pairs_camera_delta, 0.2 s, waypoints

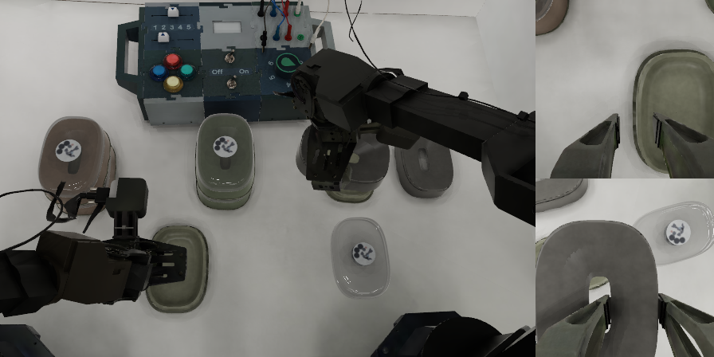R 108 -12 699, 24 52 82, -21 85 -48, 38. L -192 121 706, -10 7 99, 100 2 10, 26. Camera 767, 8 -39 -92

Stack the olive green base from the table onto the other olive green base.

R: position x=+55 y=-24 z=+15 rotation rx=-2.5 ry=+8.8 rz=+21.7 grip=-11 | L: position x=+3 y=-1 z=+0 rotation rx=+0.1 ry=+0.1 rz=+0.3 grip=-1
